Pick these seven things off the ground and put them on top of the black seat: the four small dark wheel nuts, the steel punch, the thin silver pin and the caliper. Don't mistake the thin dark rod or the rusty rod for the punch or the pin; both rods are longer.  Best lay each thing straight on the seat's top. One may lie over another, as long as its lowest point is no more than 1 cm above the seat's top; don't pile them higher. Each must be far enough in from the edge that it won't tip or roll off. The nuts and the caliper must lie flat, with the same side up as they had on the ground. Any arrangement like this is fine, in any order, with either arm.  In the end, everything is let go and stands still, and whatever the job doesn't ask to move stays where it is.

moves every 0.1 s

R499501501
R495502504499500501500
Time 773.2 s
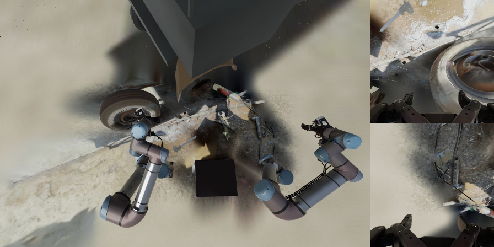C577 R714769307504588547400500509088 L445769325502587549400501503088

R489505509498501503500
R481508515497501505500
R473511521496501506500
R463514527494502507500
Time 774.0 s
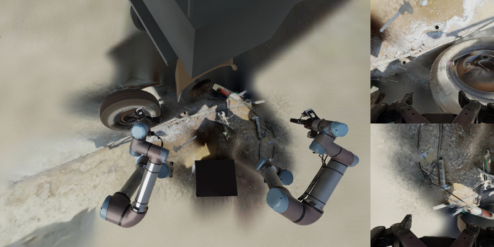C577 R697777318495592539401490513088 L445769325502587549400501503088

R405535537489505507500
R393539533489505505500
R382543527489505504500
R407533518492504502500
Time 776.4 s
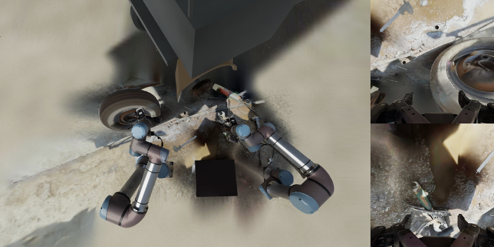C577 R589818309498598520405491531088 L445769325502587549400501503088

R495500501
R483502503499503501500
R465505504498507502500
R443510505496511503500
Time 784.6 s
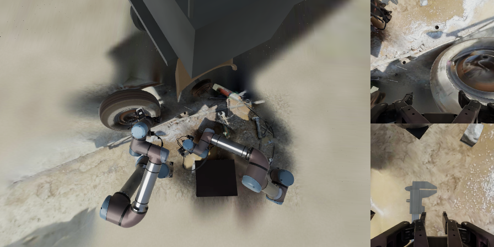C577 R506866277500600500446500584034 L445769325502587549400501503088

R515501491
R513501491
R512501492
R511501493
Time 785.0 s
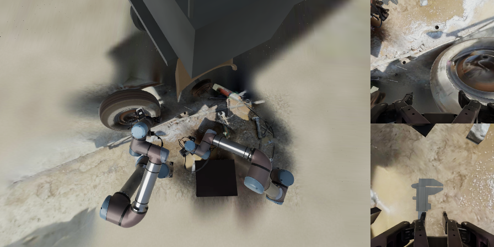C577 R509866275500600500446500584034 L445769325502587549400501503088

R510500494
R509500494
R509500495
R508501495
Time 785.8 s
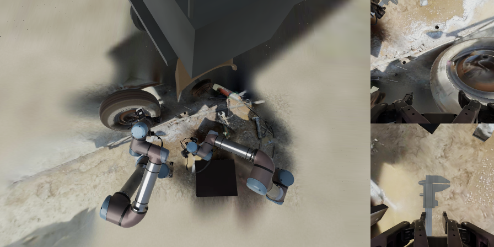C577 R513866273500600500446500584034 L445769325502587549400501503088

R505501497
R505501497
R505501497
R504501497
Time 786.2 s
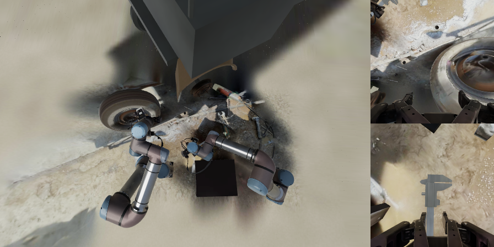C577 R514866272500600500446500584034 L445769325502587549400501503088

R504501497
R504501497
R504501497
R504501497
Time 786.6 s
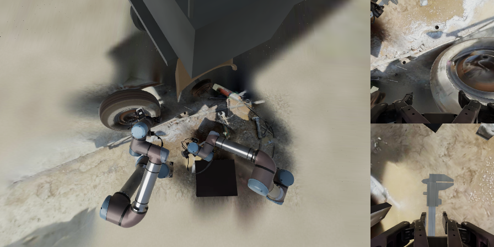C577 R514866271500600500446500584034 L445769325502587549400501503088

R504501498
R504501498
R503501498
R502501499
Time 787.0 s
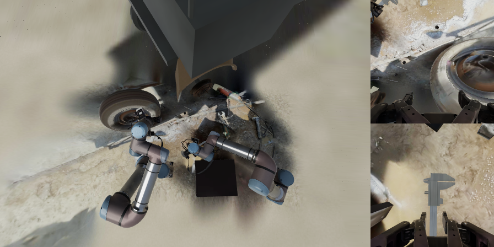C577 R515866271500600500446500584034 L445769325502587549400501503088

R502501499
hold
hold
hold
hold
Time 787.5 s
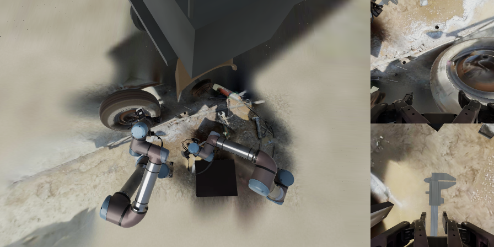C577 R515866271500600500446500584034 L445769325502587549400501503088

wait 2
R500503501
R500506501500501500500
R500512500
R500518500
R500518500
R500515500
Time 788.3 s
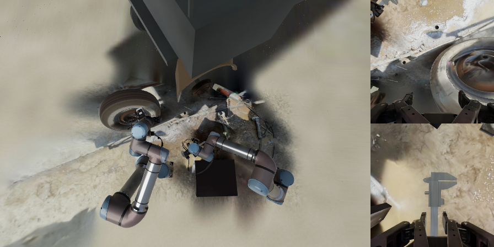C577 R515868271499600500446500584034 L445769325502587549400501503088

R501510500500500499466
R501507500500500499466
R501505500500500499466
R501504500
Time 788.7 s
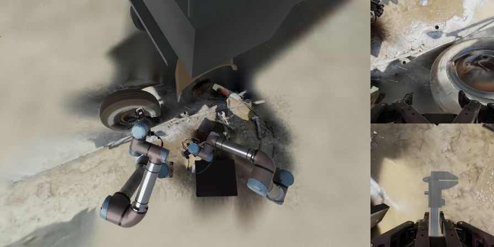C577 R515870271500600500446500584019 L445769325502587549400501503088

R500502500500500500478
R500501500500500500484
R500501500500500500484
R500501500500500500484
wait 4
R500496500
R500491500
R501469500500504499490
R501447501500507499490
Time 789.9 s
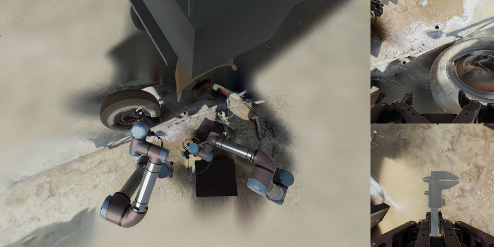C577 R516869271501600500447501585016 L445769325502587549400501503088

R500426503501510500490
R500413504501512500490
R500430503501510500490
R501427503501510500490
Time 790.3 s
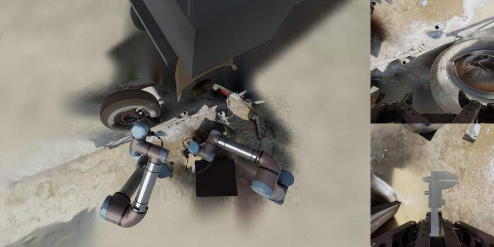C577 R516852271502600500455501589016 L445769325502587549400501503088

R501424503501511500490
R502416504501512499490
R502409504501513499490
R502428503500510500490
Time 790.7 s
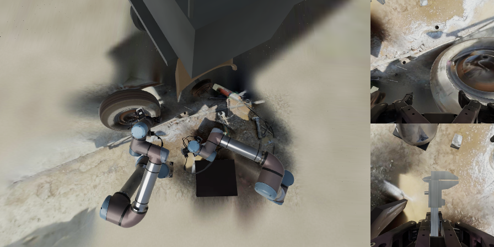C577 R516834272503600500463501593016 L445769325502587549400501503088

R502426504500511500490
R502424504501511500490
R502439503501509500490
R501454502501506500490
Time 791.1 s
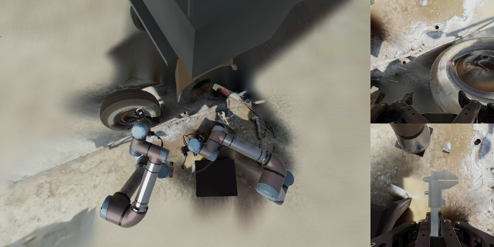C577 R516819273503600500471500596016 L445769325502587549400501503088

R501471501500504500490
R501483501
R501489501
R501493501
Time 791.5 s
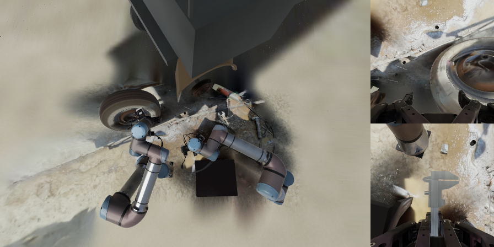C577 R516814273504600500474501596016 L445769325502587549400501503088

R500495501
R500496501
R500497500
hold
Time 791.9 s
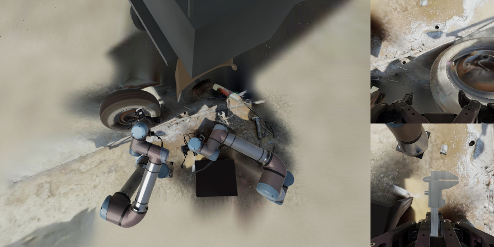C577 R517812273503600500474501597016 L445769325502587549400501503088

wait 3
R500502500
R500502500
R500502500
hold
hold
R502500490
R507497463501503500490
R516493424501506501490
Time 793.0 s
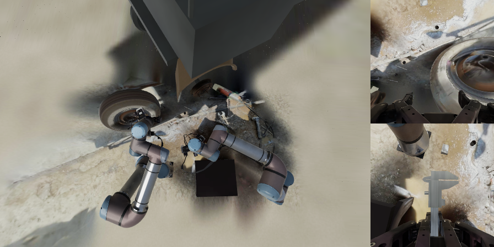C577 R517813270503600500475501597016 L445769325502587549400501503088

R530488383501509502490
R528490397500508502490
R544491375500510502490
R536494406500508501490
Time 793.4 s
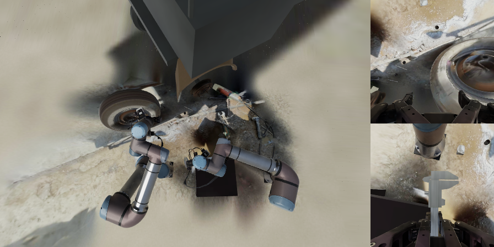C577 R524810244502600501482500598016 L445769325502587549400501503088

R553496387500510501490
R570499376500512502490
R560500398500510501490
R570504397499510502490
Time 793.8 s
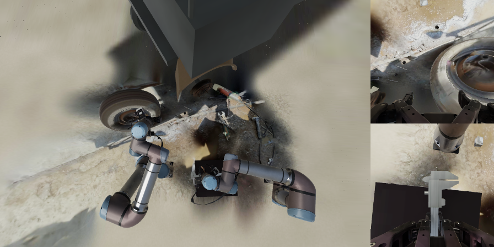C577 R537810217501600501490499599016 L445769325502587549400501503088

R570506409499509501490
R561507425499508501490
R545505447499506501490
R528503468500504501490
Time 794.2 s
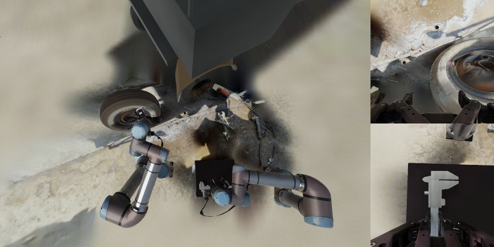C577 R550811199501600500496500600016 L445769325502587549400501503088

R515501483
R507500492
R503500496
R502500498
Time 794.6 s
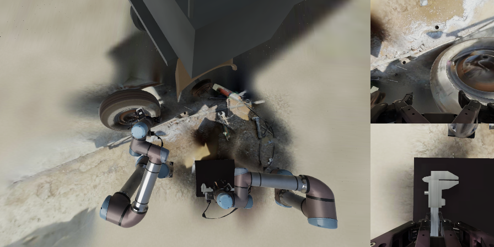C577 R554812195500600500498500600016 L445769325502587549400501503088

hold
hold
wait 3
R499506501
R499512501
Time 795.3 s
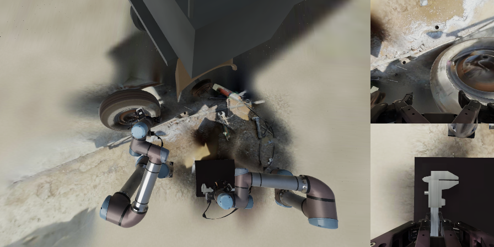C577 R554812195500600500498500600016 L445769325502587549400501503088

R499517501
R499516501
R500513501
R500509501500500499514
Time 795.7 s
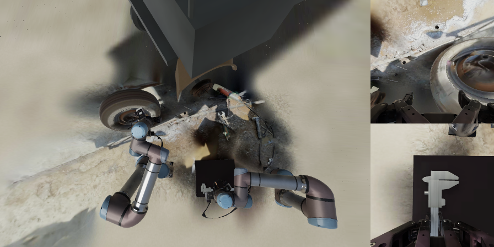C577 R554815195499600500498500600016 L445769325502587549400501503088

R500506500500500499512
R500504500500500499512
R500503501500500499512
R500502500500500500509
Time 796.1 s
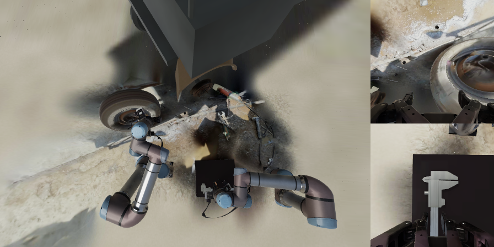C577 R554816195500600500498500600028 L445769325502587549400501503088

hold
hold
hold
hold
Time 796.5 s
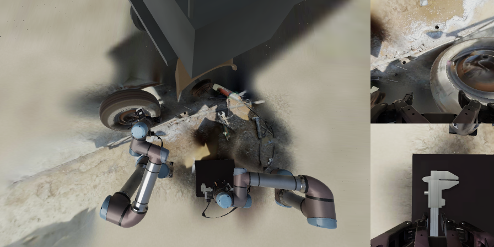C577 R554816195500600500498500600028 L445769325502587549400501503088

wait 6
R500495500
R500491500
R501479503499493502500
R501468505499487504500
R502459507498481505500
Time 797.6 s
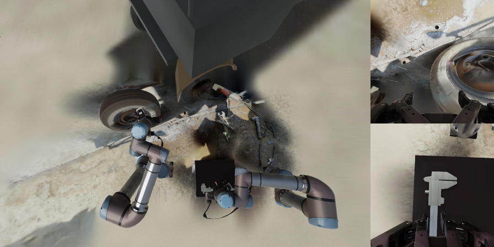C577 R554812195499600500493500600028 L445769325502587549400501503088

R503454508498477507500
R503451509498475507500
R503450509499474508500
R502461507499480506500
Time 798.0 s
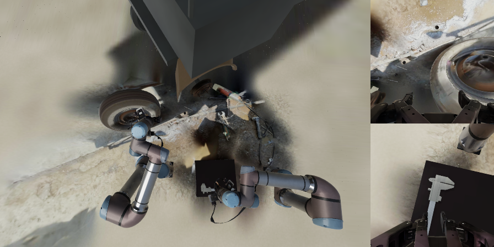C577 R555803197494600498476501597028 L445769325502587549400501503088

R502473505499486504500
R501485503500492502500
R500492501500496501500
R500496501
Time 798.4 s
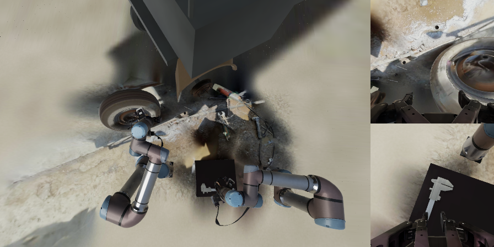C577 R555796198491600496465500594028 L445769325502587549400501503088

R499498500
hold
hold
hold
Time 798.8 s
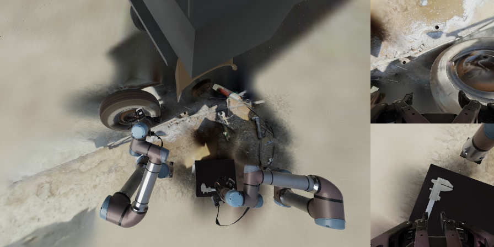C577 R555796198491599496465500593028 L445769325502587549400501503088

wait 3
R497502505
R490506519
R478512543501498500500
R465519573502497499500
R455529605503495499500
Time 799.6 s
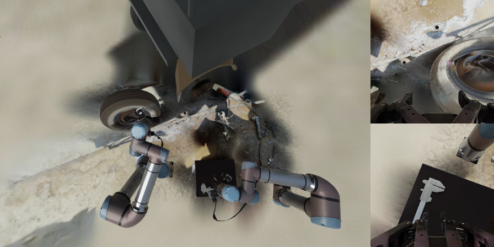C577 R551798207491600497464500593028 L445769325502587549400501503088

R463525591502496499500
R462532616503495499500
R465541643503495498500
R473534620502495499500
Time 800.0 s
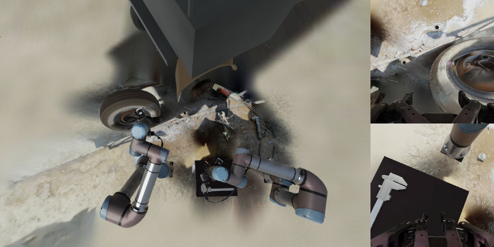C577 R541806234492600499460498592028 L445769325502587549400501503088

R479545649502495498500
R488534612502496498500
R496546644502495498500
R500536611501496498500
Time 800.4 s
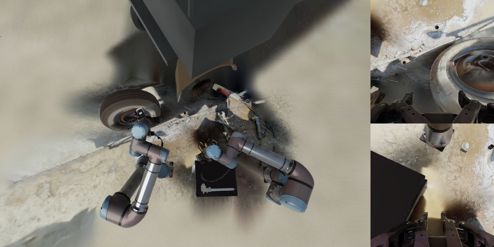C577 R538816266494600500457497590028 L445769325502587549400501503088

R512549646501495498500
R512538613501496498500
R527552646501494498500
R524540612501496498500
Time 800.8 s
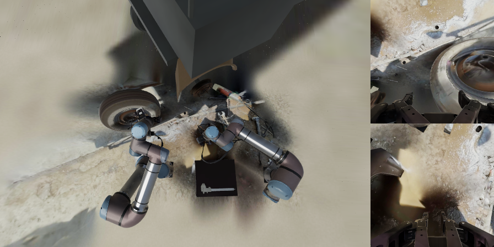C577 R540825293495600500454497589028 L445769325502587549400501503088

R542554641501495498500
R536542608501496498500
R555554632500495498500
R545542600500496499500
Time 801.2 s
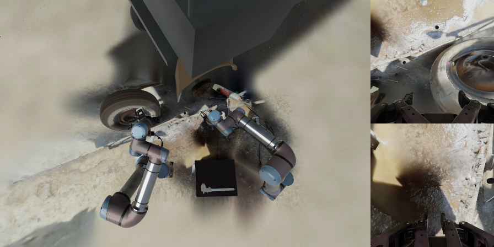C577 R550838326497600501450498587028 L445769325502587549400501503088

R563553620500495498500
R550541590500496499500
R567550604500495498500
R553538578500497499500
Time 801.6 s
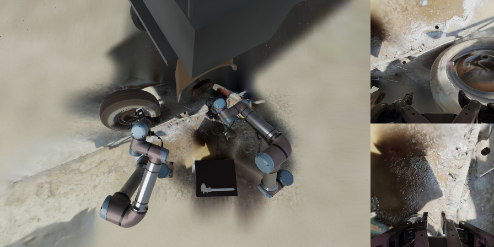C577 R564849351499600501447499585028 L445769325502587549400501503088

R566545586500496499500
R572547586499496499500
R572546581499496499500
R561538565499497499500
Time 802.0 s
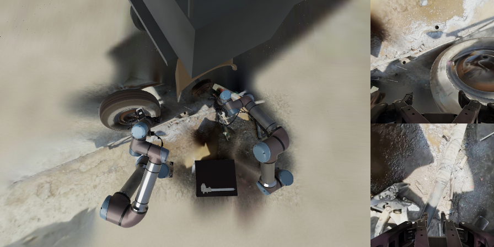C577 R580860371499600500444500583028 L445769325502587549400501503088

R543526544
R526515526
R514508514
R507504507
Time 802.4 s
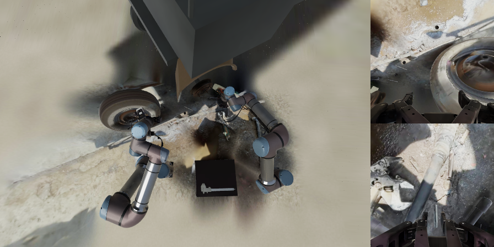C577 R588864379500600499443500582028 L445769325502587549400501503088

R504502503
R502501502
hold
hold
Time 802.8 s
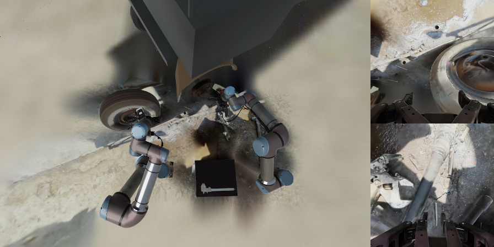C577 R589865380500600500443500582028 L445769325502587549400501503088

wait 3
R500503501
R499507503
R499509503
R499511503
R500511502
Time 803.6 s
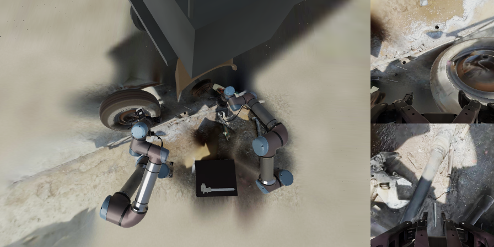C577 R589867380500600500443500582028 L445769325502587549400501503088

R500511501
R500510501
R500510500
R501508499
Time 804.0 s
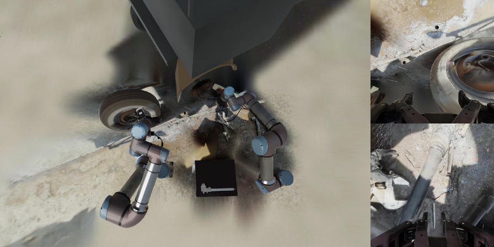C577 R589869381500600500443500582028 L445769325502587549400501503088

R501507499
R501505499500500500472
R501503499500500500472
R501502499500500500472
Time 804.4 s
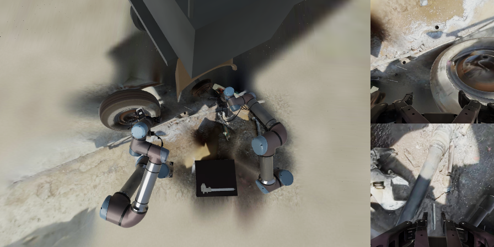C577 R589870381500600500443500582028 L445769325502587549400501503088

R501502498
R500501499500500500484
R500501499500500500492
R500501499500500500492
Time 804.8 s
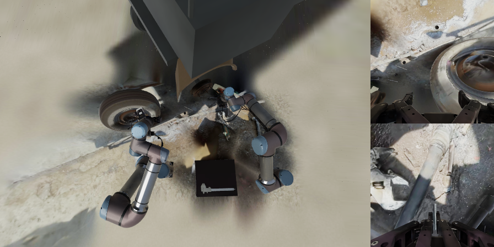C577 R589870381500600500443499582008 L445769325502587549400501503088

R500501499500500500492
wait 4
R500496499
R500491499
R500487498499499499492
R500483498499498499492
R499483500
R499486500
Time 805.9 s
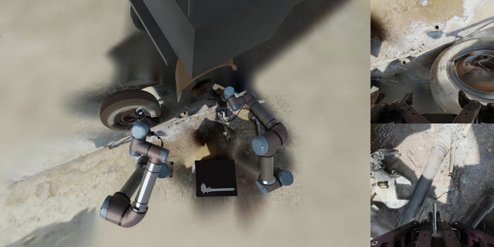C577 R589868380500600499442501582008 L445769325502587549400501503088

R498491500
R498493500
R498494500
R498495500
